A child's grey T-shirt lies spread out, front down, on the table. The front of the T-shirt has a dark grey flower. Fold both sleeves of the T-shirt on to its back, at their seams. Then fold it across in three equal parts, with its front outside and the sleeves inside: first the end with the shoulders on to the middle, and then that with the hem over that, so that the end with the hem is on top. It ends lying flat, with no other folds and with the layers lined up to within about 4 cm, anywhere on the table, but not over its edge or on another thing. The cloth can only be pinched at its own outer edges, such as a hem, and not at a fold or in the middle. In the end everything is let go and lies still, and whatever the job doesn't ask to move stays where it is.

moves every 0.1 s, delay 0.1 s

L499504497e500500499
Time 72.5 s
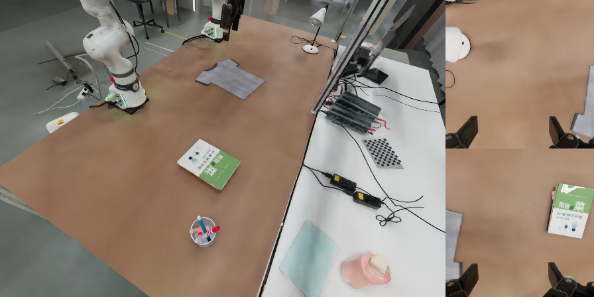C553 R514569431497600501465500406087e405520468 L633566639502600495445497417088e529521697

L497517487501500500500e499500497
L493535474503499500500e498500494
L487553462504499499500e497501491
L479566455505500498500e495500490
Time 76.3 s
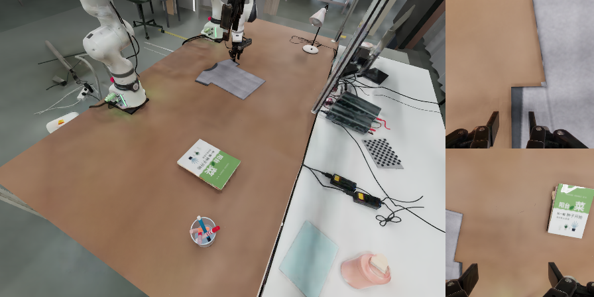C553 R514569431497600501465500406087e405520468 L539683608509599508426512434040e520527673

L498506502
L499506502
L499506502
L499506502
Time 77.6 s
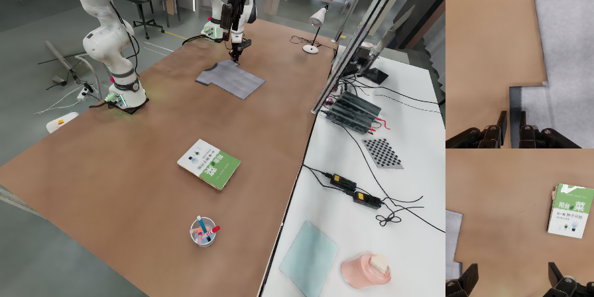C553 R514569431497600501465500406087e405520468 L539685608509599508426512434011e520527673

L499499501500500500489
L499499501500500500489
L498495501501500501489
L498491500503500502490
L497483498507499502490
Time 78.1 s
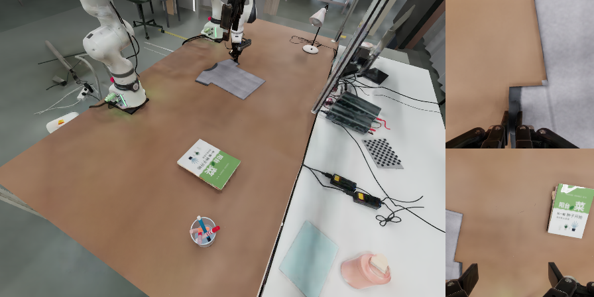C553 R514569431497600501465500406087e405520468 L539683609508599510426512434011e519527673

L497479495509498501490
L494476491512497498490
L492476489514496497490
L488480484515495495490
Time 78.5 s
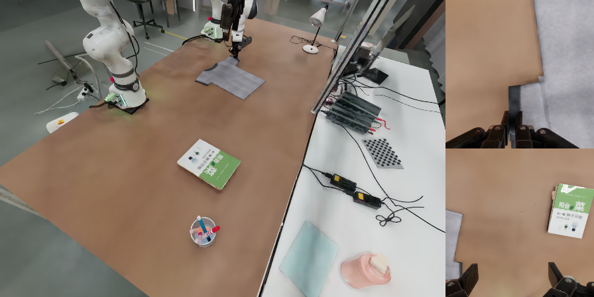C553 R514569431497600501465500406087e405520468 L537674606509596526429524434011e517527672

L486484479514494495490
L484492477513493493490
L484496476512493492490
L484505476511493490490
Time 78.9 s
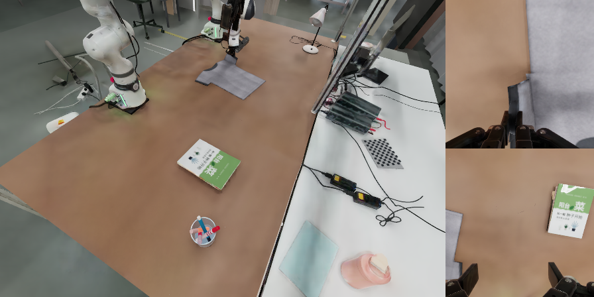C553 R514569431497600501465500406087e405520468 L530669598513589544438542433011e516534661

L485511476510493490490
L489516480509494489490
L491516483508495489490
L494513488504497492490
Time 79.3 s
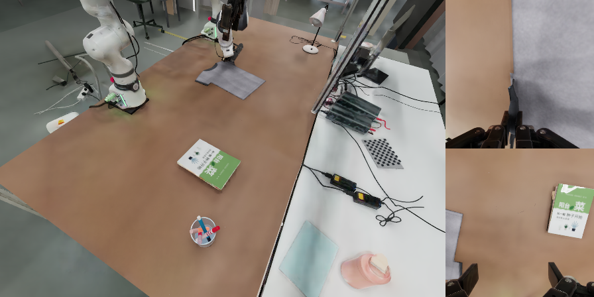C553 R514569431497600501465500406087e405520468 L524675590521580557452559435011e513546648

L496510491501498494490
L501504496500498497529
L501502498500499498529
L499498496498499500528
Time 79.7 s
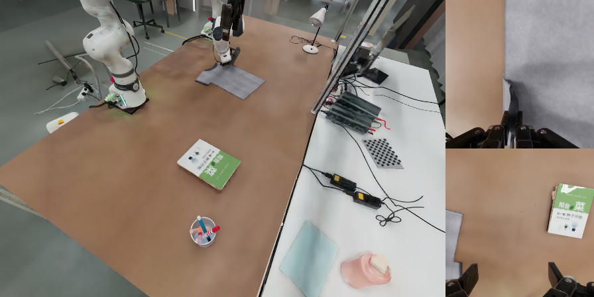C553 R514569431497600501465500406087e405520468 L523678588523578558457562435020e511551644

L498494495496500501520
L493489490494500502511
L489487487493499503500
L483490480491499504500
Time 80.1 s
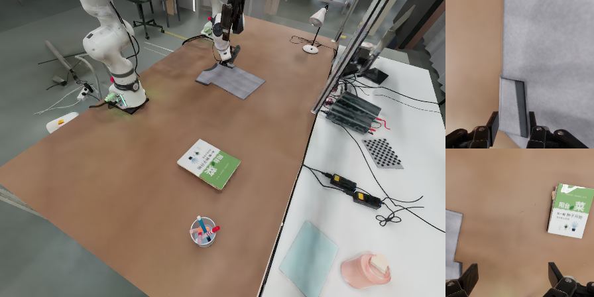C553 R514569431497600501465500406087e405520468 L520674583521583552455556430041e511548645

L482492477491499504500
L480494476491499504500
L480495476491499504500
L480497475491499503500
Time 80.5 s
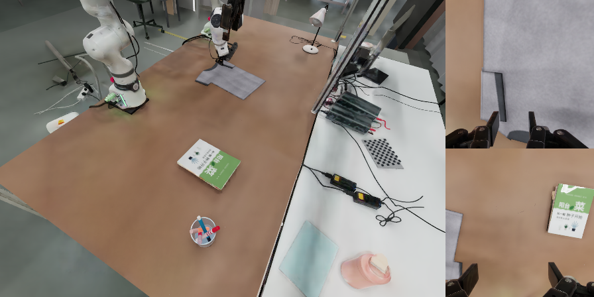C553 R514569431497600501465500406087e405520468 L512671573515590541453543423040e510546647

L480498476491499503500
L478499475491499504500
L478499474491499504500
L479500474491499504500
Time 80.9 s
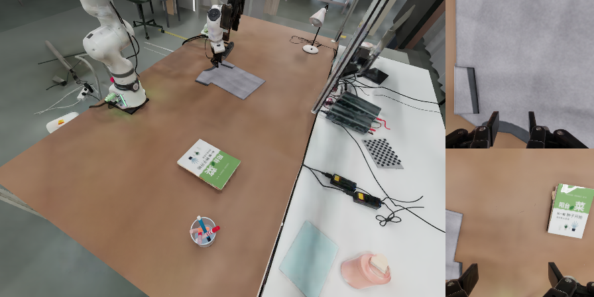C553 R514569431497600501465500406087e405520468 L504670563510595528452530417040e509546647

L479502474491499503500
L479504474491499504500
L479504475491499504500
L479504474491499504500
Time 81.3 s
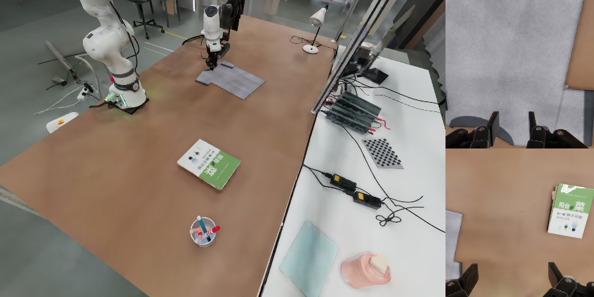C553 R514569431497600501465500406087e405520468 L495671552504599515452516414040e508547646

L479505475491499503500
L478506474491499503500
L480507476491500503500
L488505485495500502500
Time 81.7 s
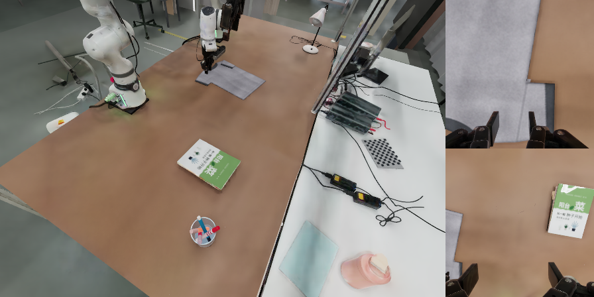C553 R514569431497600501465500406087e405520468 L486673541500600502452502412040e507550644

L491506488496499502500
L491506487495499502500
L488507486495500502500
L491507491496500501500
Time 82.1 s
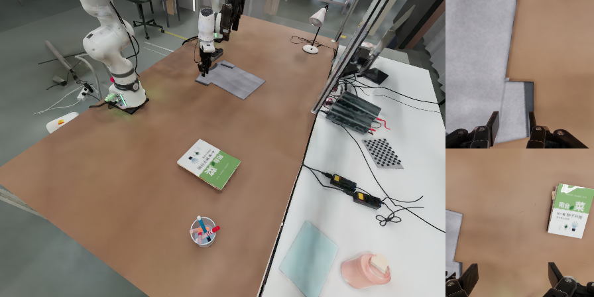C553 R514569431497600501465500406087e405520468 L482675537497600496453495412040e507552642

L496503494
L498504496498500501500
L498506496
L497508495498500501500
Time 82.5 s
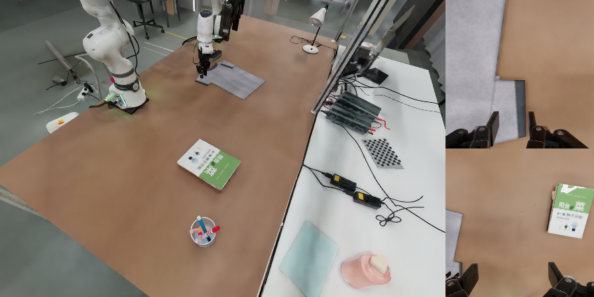C553 R514569431497600501465500406087e405520468 L481677535496600493453492412040e507553641

L497507496498499501500
L497506496497499501500
L497506497
L499504498
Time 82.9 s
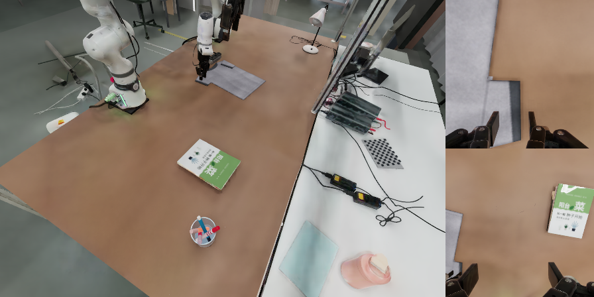C553 R514569431497600501465500406087e405520468 L479679533494599490454489412040e507554641

L500502499
hold
hold
hold
L500504498
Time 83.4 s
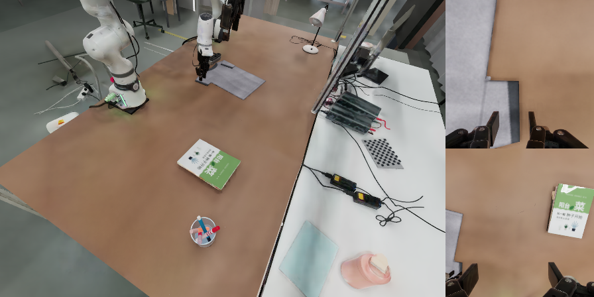C553 R514569431497600501465500406087e405520468 L479680533494599490454489412040e507555640

L500507497
L499509497
L499509497499500500500
L500507497
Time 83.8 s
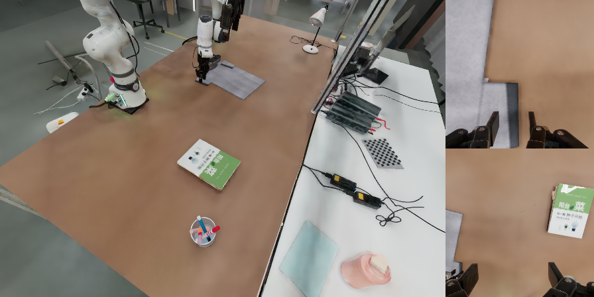C553 R514569431497600501465500406087e405520468 L479683532494599490454488412040e506557639

L500507498
L500505498
L499502499499500500460
L500501499500500500460
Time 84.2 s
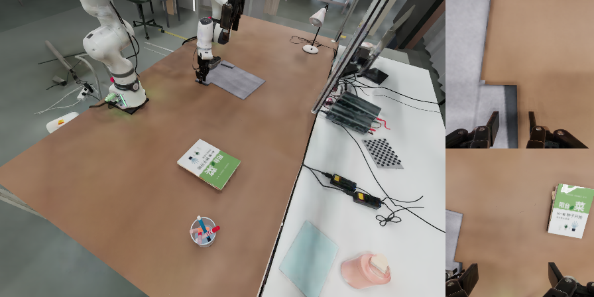C553 R514569431497600501465500406087e405520468 L479685532494599489454488412038e506558638

L500501500500500500463
L501501500500500500472
L500500500500500500481
L500500500500500500489
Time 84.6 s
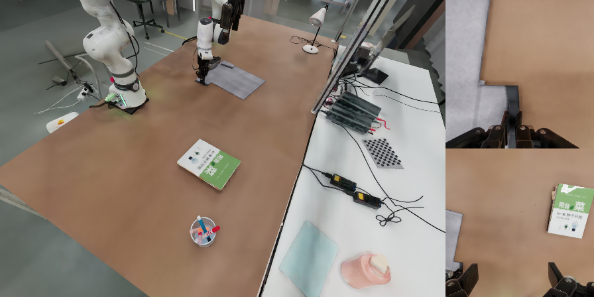C553 R514569431497600501465500406087e405520468 L479685532494599489454488412011e506558638

L500500500500500500489
L500496500501500501489
L500492501502500502490
L502484503501501506490
L503479504499502510490
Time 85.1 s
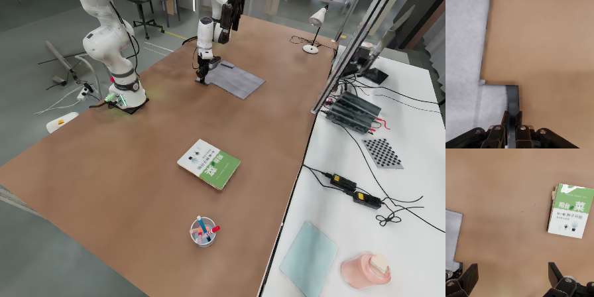C553 R514569431497600501465500406087e405520468 L479682532491599490454488412011e509557640

L507477509495504513490
L509477513493505514490
L511480518492506513490
L513482521492506512490
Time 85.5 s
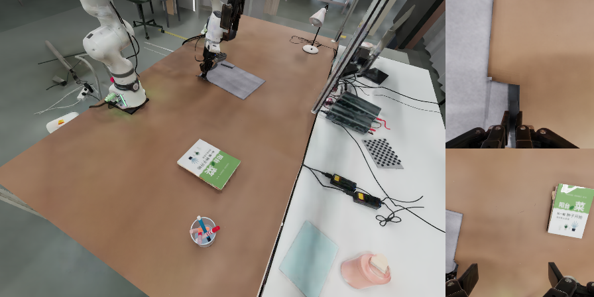C553 R514569431497600501465500406087e405520468 L483673536473595483452472417011e520550646

L515489523491507511490
L516495525490507511490
L517504524488507509490
L515509522487507508490
